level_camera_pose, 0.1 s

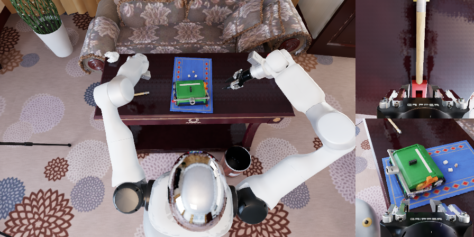R 254 873 647, -54 82 20, 35 0 94, 42. L -335 1040 686, -49 87 -10, 20 0 -98, 38. Camera 1054, 0 89 46, 100 -1 0
R564718412446582520535500594042 L416760421451587490520500402038

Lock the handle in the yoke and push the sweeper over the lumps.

R564718412446582520535499594042 L416760421462592492520500402039
